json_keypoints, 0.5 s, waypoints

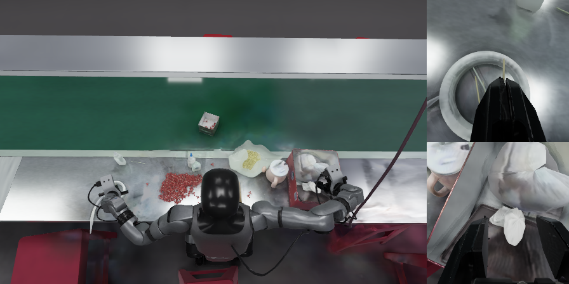R 178 -418 174, 57 22 -79, 35 -93 -1, 44. L 173 474 48, 64 24 -73, 37 -93 2, 1. Camera -183 35 1167, 47 0 -88, 2 -100 1
{"right": {"points": [109.9, -444.8, 269.4, 166.7, -388.1, 174.5, 189.5, -448.3, 174.1]}, "left": {"points": [96.4, 445.4, 135.5, 177.2, 464.4, 48.3, 169.6, 483.7, 47.9]}}

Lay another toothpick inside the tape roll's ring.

{"right": {"points": [109.2, -444.8, 268.3, 165.9, -387.9, 173.5, 189.0, -448.6, 173.1]}, "left": {"points": [86.1, 464.5, 112.9, 162.2, 482.2, 21.3, 154.9, 500.9, 21.0]}}
